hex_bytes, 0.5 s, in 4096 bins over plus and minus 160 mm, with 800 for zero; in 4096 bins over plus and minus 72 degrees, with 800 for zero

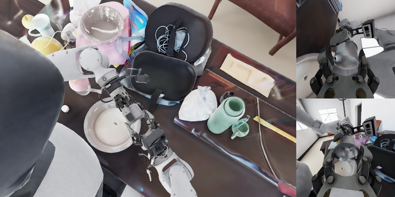R -46 773 188, -58 -18 79, 79 13 61, 72. L -45 772 190, 59 18 -79, -19 -92 -35, 80. Camera 1007, 0 95 32, 100 0 0

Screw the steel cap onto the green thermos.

80F7F780F8008008001F87FD8037FF8018027FFAC8
